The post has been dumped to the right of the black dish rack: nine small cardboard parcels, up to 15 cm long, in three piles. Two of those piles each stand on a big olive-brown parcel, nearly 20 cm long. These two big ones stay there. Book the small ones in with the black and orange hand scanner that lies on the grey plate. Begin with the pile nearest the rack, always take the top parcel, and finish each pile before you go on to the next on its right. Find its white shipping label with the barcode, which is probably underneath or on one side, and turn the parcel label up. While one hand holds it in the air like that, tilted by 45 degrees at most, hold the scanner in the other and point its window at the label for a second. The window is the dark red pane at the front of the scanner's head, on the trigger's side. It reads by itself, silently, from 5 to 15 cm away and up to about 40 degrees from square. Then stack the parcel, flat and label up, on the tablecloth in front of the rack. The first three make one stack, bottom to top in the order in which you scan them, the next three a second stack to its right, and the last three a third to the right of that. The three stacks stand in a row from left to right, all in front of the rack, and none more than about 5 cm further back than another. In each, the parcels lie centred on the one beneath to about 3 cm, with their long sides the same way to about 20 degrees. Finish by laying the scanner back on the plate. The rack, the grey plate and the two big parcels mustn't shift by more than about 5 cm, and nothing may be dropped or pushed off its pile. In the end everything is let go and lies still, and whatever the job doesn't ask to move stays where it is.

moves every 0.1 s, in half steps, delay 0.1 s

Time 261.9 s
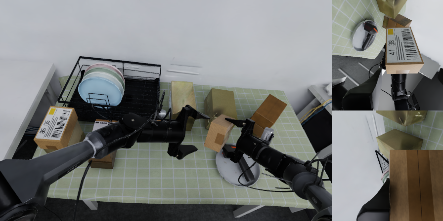C552 R566638339452543577483581444082 L542622326589537525520417553099

R491476504509498506490 L501506504
R491476504509498506490 L502504502
R491480504507498504490
R495486503
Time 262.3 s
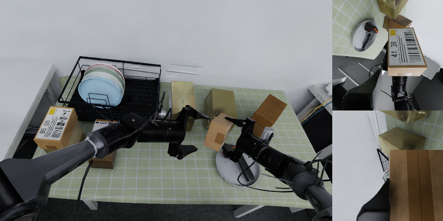C552 R565636339451540577481582446082 L542623326589538526519418553099

R498494502
R500496502
hold
hold
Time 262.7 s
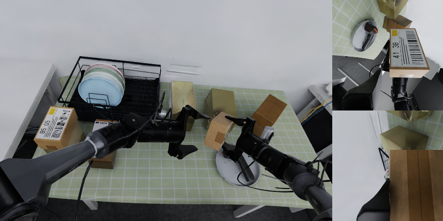C552 R565636339451539578481582446082 L542623326589538526519418553099

hold
L512500501
L527498500498500498500
L529500500
L525504499
L520506502
